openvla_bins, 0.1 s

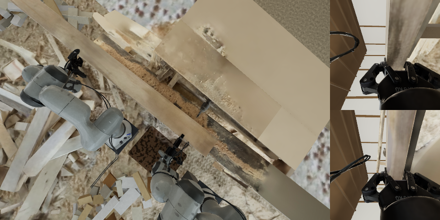R 126 185 1049, 58 -81 12, 1 15 99, 53. L -676 -454 1145, 33 -93 14, 1 15 99, 53. Camera 1094, 0 -14 -99

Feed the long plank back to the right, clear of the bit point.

129 129 127 128 128 128 37 128 128 126 128 128 128 36
